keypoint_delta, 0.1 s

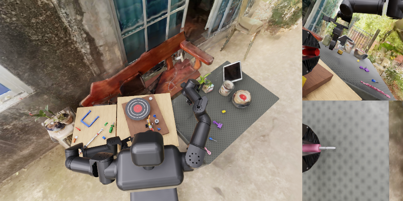R 336 1255 666, 6 100 -8, 80 0 61, 14. L -13 1171 357, 89 9 45, 15 87 -47, 14. Camera 1300, -2 87 49, 100 2 0

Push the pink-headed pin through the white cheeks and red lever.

R474495500513500513489499498 L500500500498488507502512494
